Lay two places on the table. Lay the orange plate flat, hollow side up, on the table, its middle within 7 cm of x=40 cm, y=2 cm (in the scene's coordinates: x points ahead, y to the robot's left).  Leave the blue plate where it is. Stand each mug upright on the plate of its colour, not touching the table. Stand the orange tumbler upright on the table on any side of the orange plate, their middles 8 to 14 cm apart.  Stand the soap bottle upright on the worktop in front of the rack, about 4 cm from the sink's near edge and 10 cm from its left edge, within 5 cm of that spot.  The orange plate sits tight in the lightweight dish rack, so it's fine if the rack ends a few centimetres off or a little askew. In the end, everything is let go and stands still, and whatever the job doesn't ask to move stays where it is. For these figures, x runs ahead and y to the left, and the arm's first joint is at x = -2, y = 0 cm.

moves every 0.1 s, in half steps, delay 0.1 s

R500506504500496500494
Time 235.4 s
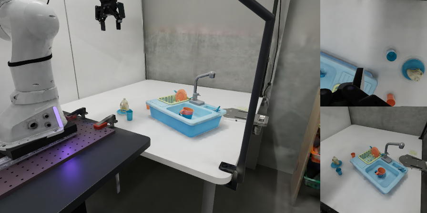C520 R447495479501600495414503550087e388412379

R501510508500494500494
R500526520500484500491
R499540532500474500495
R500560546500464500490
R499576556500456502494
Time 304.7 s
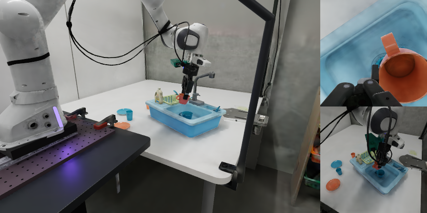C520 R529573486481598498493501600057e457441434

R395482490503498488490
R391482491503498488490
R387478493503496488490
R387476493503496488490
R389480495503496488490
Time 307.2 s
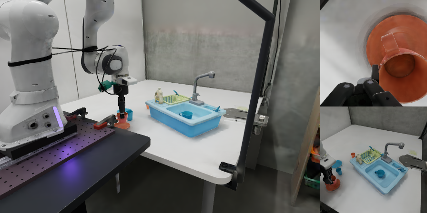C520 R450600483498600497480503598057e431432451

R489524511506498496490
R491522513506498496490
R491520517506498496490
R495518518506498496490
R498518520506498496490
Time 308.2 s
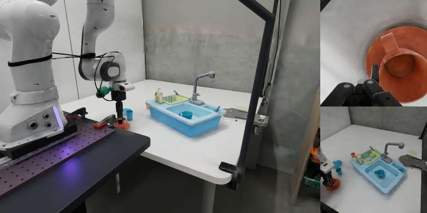C520 R448606482499600497479503598057e431437456

R501502518506500498490
R501500518506500498490
R499500518506500498490
R499500514
R497500510
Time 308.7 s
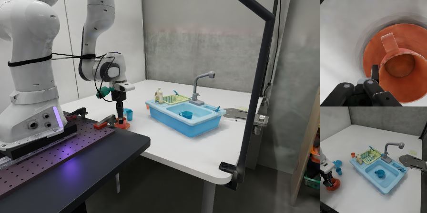C520 R449606483500600499480501598057e432438457

R495500508
R494500504
R496500502
hold
hold
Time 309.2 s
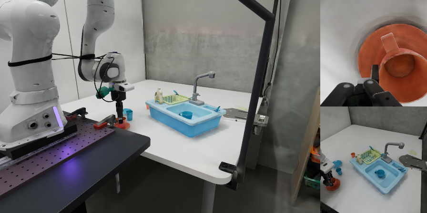C520 R448606484500600500479501598057e432438457

hold
hold
hold
R502498498500500500522
R502496498500500500522
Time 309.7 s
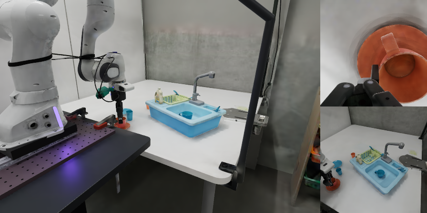C520 R448606484500600500479501598057e432438457

R502496498500500500522
R502496498500500500515
R502496498500500500505
R502496498
R502496498
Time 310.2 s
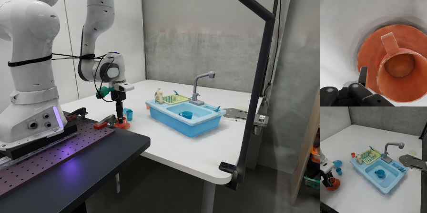C520 R449606484500600500479500598080e432438457

R502496498
R502496498
R502496498
R502496498
R500496500
R500496500
R500496500
R500496500
hold
R498498498
R498498496
R498500496
R498500496
hold
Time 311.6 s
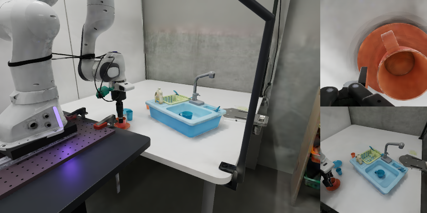C520 R449606484501600500479500598080e431438456

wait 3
R500492500
R500484500
R504464498
R508446495
R527426486
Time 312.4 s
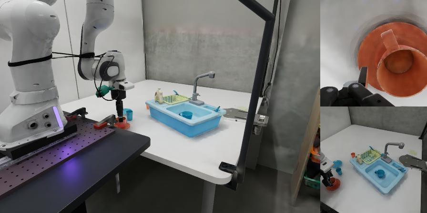C520 R449603485501600500480500598080e431435453

R546414478
R566420469
R579430462
R579446462498500502500
R581458461
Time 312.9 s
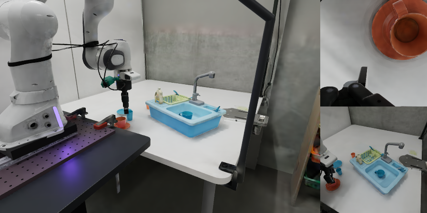C520 R460590480501600500481500598080e430426443

R581466463
R584470467
R563480481
R567480485500498500505
R571480484500498500505
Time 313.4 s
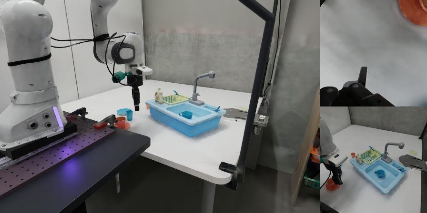C520 R474584473501600500482500598081e433422434

R583476481
R597476484
R604478490500498502500
R600482496
R599490510
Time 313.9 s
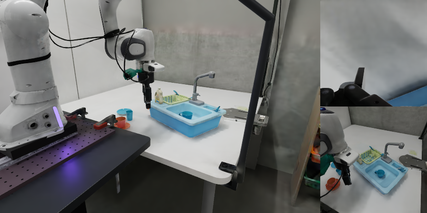C520 R489580469501600500483501599085e436422430

R598496522500500502500
R597506532
R598516542
R600524548
R603530552500500506500
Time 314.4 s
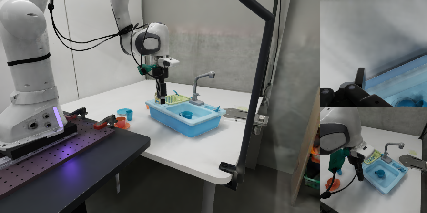C520 R505575471502600500484501599085e440424429

R576530542
R578532544
R578532548
R589530553502500504500
R591536555
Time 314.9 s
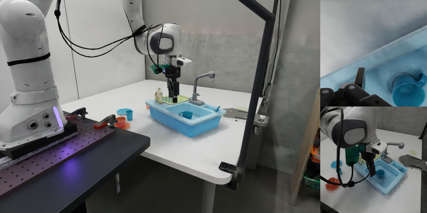C520 R520576476502600499485502599085e447430432

R585544553
R572548548502500506500
R554548542502500506500
R541550537502500506500
R533550533502500506500
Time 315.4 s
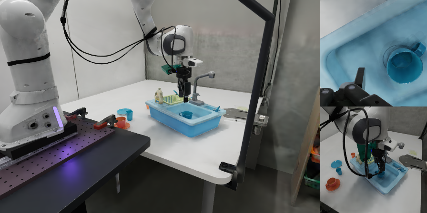C520 R532578481502600498486502599085e453437436

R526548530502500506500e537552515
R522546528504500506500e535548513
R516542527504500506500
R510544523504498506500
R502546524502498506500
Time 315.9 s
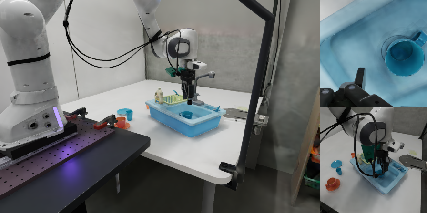C520 R536581482502600498487502599085e456441437

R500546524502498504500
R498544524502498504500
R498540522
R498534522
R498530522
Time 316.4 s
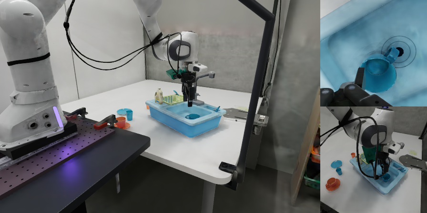C520 R536584482501600498487502599085e457443438

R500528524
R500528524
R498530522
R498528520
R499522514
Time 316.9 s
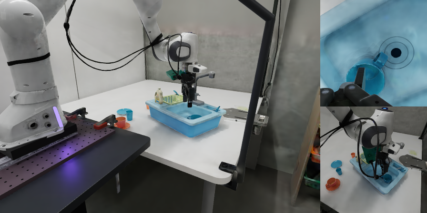C520 R536586484500600498486502599085e458445438

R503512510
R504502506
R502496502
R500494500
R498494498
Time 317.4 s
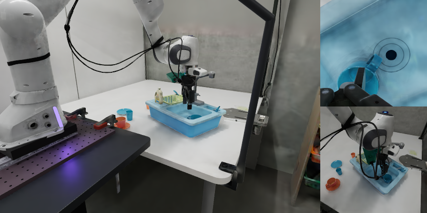C520 R536588485500600499486501599085e459447439

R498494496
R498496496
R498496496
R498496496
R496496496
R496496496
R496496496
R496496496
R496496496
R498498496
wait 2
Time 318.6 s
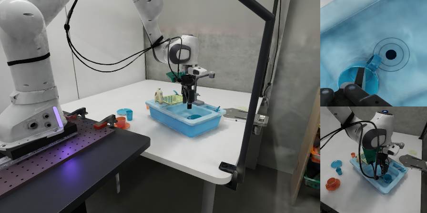C520 R536587485500600500486500599085e459446439

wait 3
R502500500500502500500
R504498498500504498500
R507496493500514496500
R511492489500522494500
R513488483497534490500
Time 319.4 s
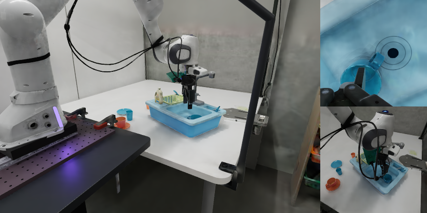C520 R537587484501600500489500599085e458446439

R515484481497542488500
R515480481497550486500
R516476479497552484500
R518476476497554484500
R520478474497554484500
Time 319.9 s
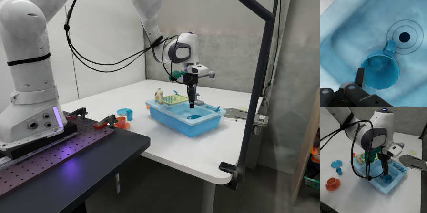C520 R542584479509600497515502599085e456444441

R516488477497552484500
R515500481497552484500
R507512489497542488500
R504520496497532490500
R504526502497524492500
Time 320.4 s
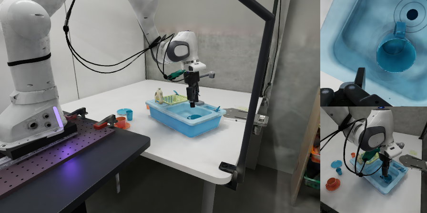C520 R544582474516598492541501591085e452443445

R506526504498518494500
R506530505500514496500
R507530509500512496500
R507528509500508496500
R507524511498506498500
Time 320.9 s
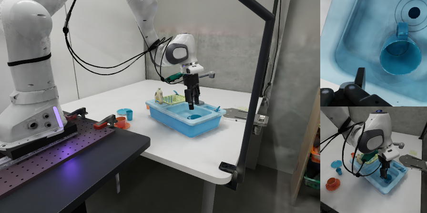C520 R544585473517598491547500588085e452445446

R507522511498506498500
R507516513
R509514513
R509512513
R509512513
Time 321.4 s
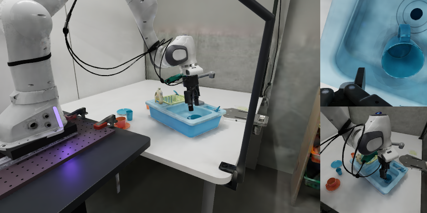C520 R544586473517598490548500588085e452446447

R509512513
R509510509
R506508505
R504504500
hold
